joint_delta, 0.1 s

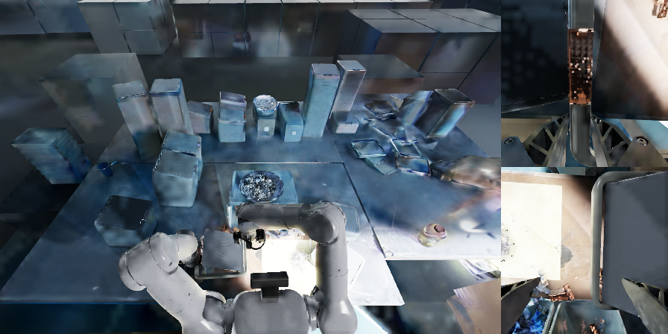R joints 50 -91 -41 -100 40 -22 53, 318 51 285, 0 0 -100, 1 100 0, 82. L joints 107 69 -69 -132 -151 28 -1, 244 306 213, 0 -1 -100, 1 -100 1, 21. Camera -112 60 1269, 69 -3 -72, -5 -100 -1

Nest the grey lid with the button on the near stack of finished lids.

R500500500500500500500501 L501491511515512502494479
